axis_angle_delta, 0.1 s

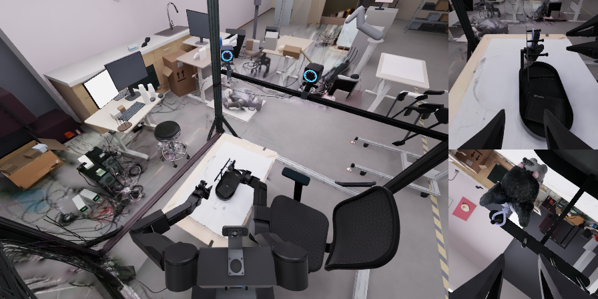R 626 -47 188, 69 67 -27, -67 46 -58, 35. L 506 155 210, 82 -46 -34, -49 -87 0, 40. Camera -102 25 1276, 66 2 -75, 0 -100 -2

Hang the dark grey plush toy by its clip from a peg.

right position: -0.8 -1.6 0.1; rotation: -0.20 -0.32 -0.93 1.0; gripper: 3.6
left position: 0.0 0.0 0.0; gripper: 3.9
